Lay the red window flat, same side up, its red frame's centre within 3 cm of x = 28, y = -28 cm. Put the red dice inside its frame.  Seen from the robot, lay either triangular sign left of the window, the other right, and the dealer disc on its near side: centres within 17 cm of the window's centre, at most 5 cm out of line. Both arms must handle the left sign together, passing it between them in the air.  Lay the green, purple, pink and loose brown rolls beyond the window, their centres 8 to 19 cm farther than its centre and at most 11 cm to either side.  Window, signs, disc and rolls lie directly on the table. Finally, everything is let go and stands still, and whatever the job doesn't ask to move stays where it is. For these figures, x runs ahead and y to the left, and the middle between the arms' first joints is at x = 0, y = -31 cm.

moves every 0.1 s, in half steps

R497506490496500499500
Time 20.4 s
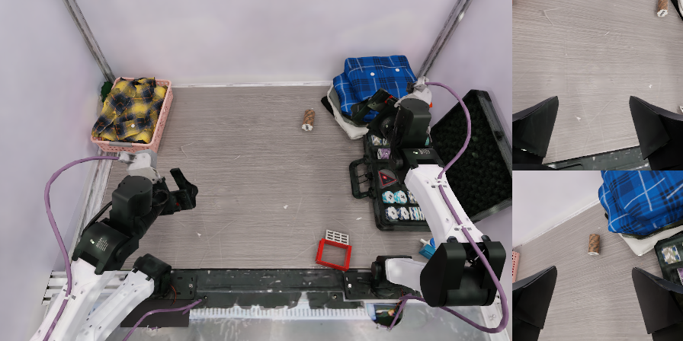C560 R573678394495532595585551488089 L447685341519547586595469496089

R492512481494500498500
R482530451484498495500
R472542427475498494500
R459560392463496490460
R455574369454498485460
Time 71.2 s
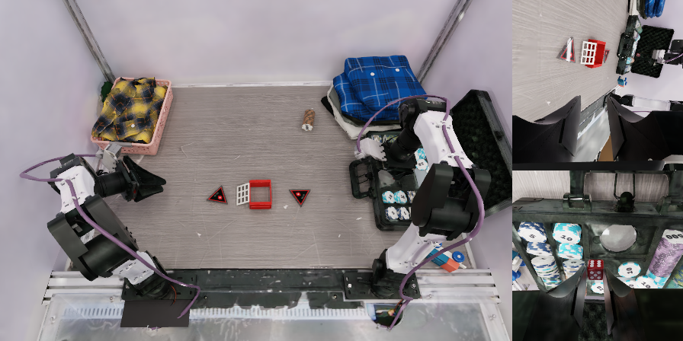C560 R592714364486599494501506600018 L430702353571546553544412518033

R295502497508508499490
R285504497510512500490
R281504499510516503490
R279504502510518503490
R284506508509520502490
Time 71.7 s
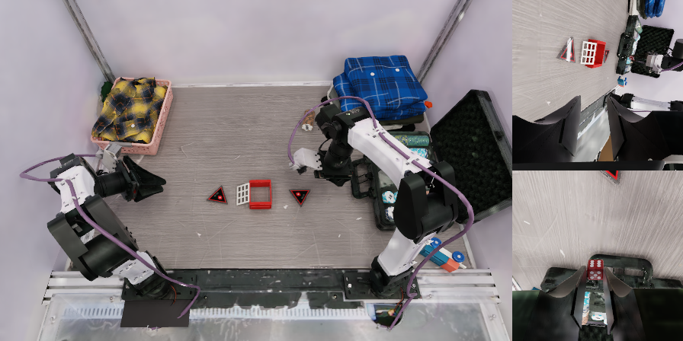C560 R549716360489599493494506600018 L430702353571546553544412518033

R285506517510518503490
R302504514512518504490
R318500513512516504490
R345498514510516503490
R363496513510514503490
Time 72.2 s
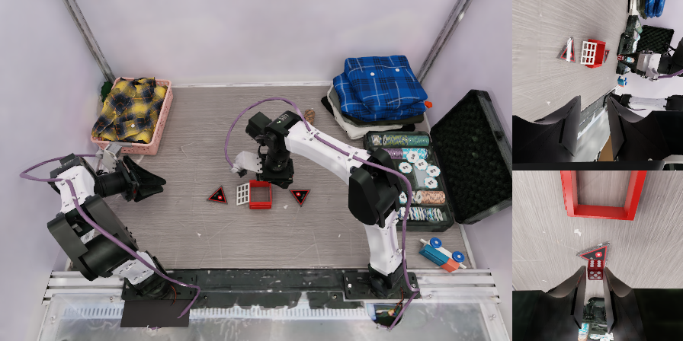C560 R511719360487599495494505600018 L430702353571546553544412518033

R395498507508512499490
R418500503507510498490
R444508505507510498490
R461518506508508499490
R480530507508508499490
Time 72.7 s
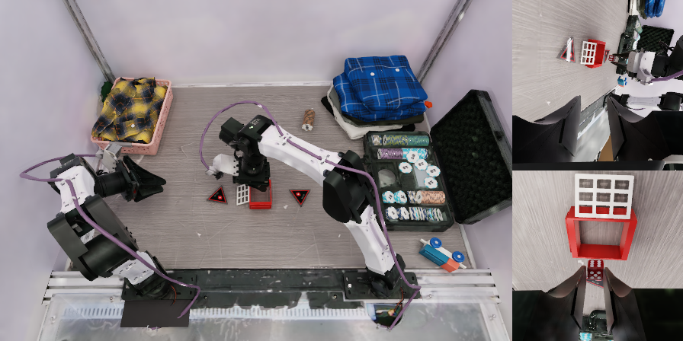C560 R498722359489599494497506600018 L430702353571546553544412518033

R483538512510506500490
R486550512509506502490
R485558514510504503490
R484558515510504503490
R480554517512504504490
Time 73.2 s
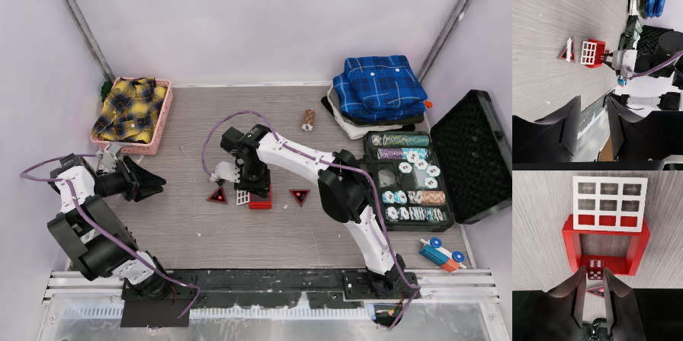C560 R499731358491599493498507600018 L430702353571546553544412518033

R478544519514504505490
R481538518512504504490
R482526517512502504490
R482520517512502504490
R485512514510502503490
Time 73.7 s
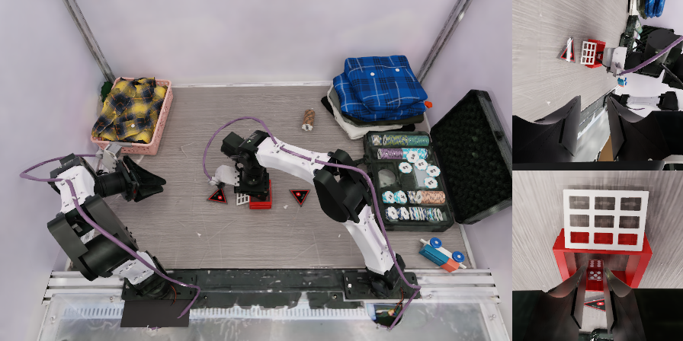C560 R498737359489599494498506600018 L430702353571546553544412518033

R486510512510502503490
R486506512510502503490
R489506512509502502490
R489504512509502502490
R489504512509502502490
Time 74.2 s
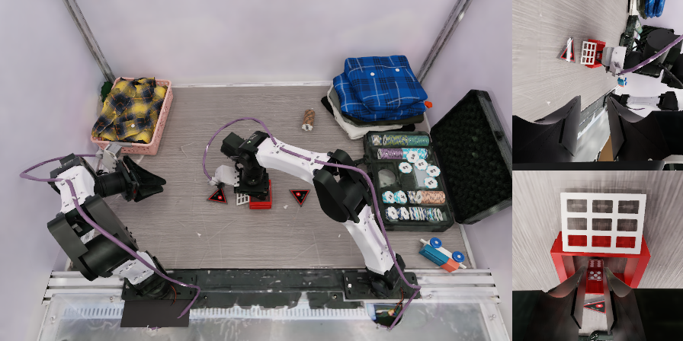C560 R498737359489599495498505600018 L430702353571546553544412518033

R490504510509502502490
R492504507507502500490
R498502503
R499500502
hold
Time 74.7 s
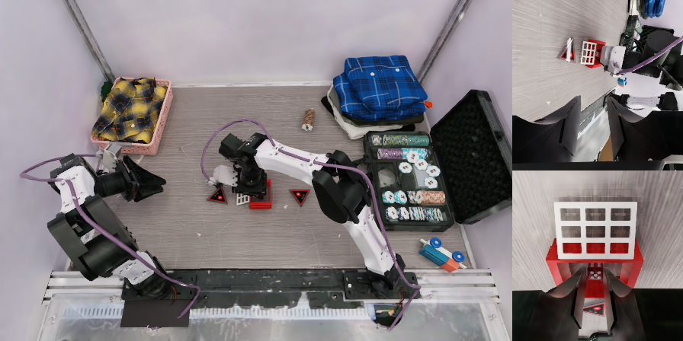C560 R496738360488599499499501600018 L430702353571546553544412518033

hold
hold
hold
R501500498497500500514
R501500498497500500514
R501500498497500500512
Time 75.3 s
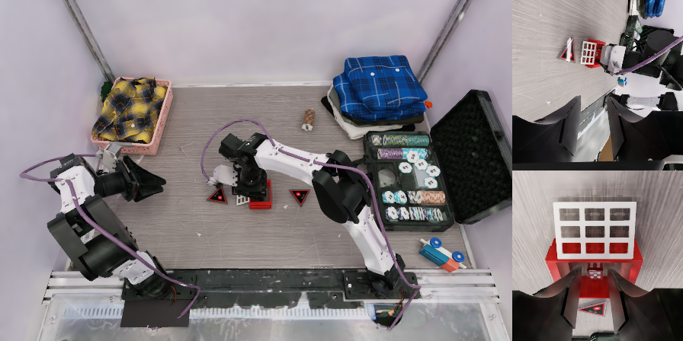C560 R496738360488599499499501600030 L430702353571546553544412518033

hold
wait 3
R500498500
hold
R497476500
R497458500
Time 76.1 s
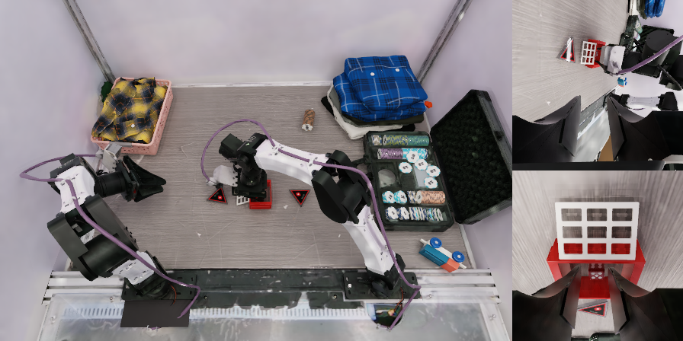C560 R497737360489599498499502600030 L430702353571546553544412518033

R497426500
R496404502
R506398499
R514400498
R550424497
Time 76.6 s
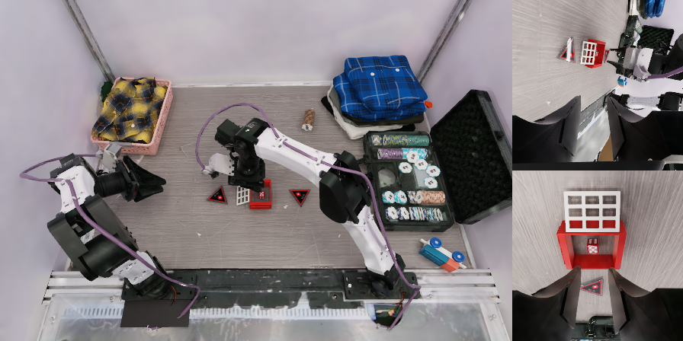C560 R495723361487599499499501600030 L430702353571546553544412518033

R580442500498500499500
R628462509499500502500
R660464517504500508500
R681466528509498514538
R687470540513496520538
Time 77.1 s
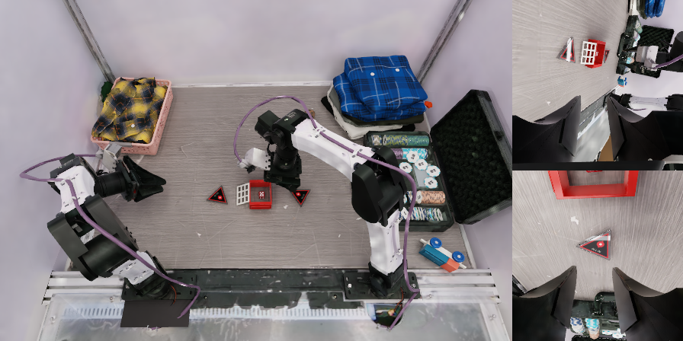C560 R525720361490599493506507600054 L430702353571546553544412518033

R694482545513492520527
R698490546514490518500
R697496540512488517500
R692496536512484514500
R673494532512482514500
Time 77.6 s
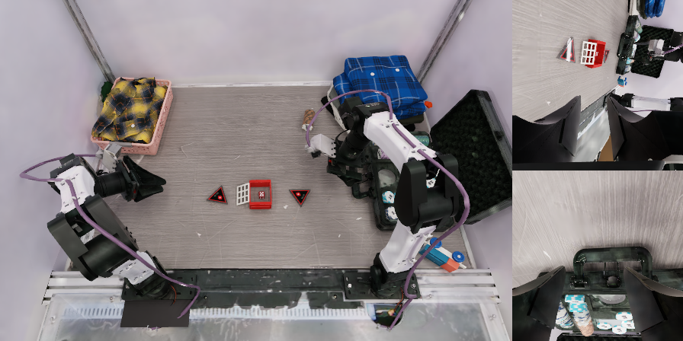C560 R567720369481598497513505599068 L430702353571546553544412518033

R656496525510480513500
R626496512507478510500
R603496509504478508500
R570496510502480507500
R549494512502484507500
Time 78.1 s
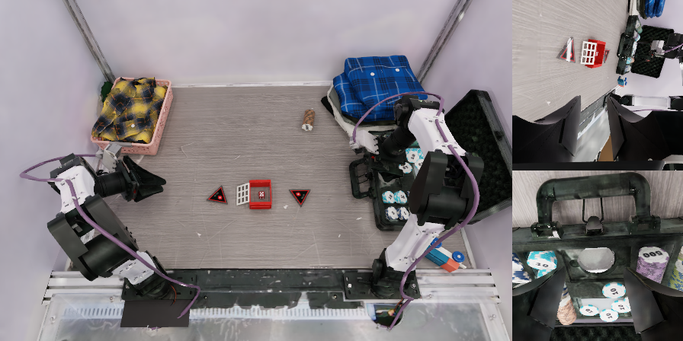C560 R593721372477597500510503599068 L430702353571546553544412518033

R525494504501486506500
R509492502502488504500
R500492500500490503500
R496490499500492503500
R496490499500494503500
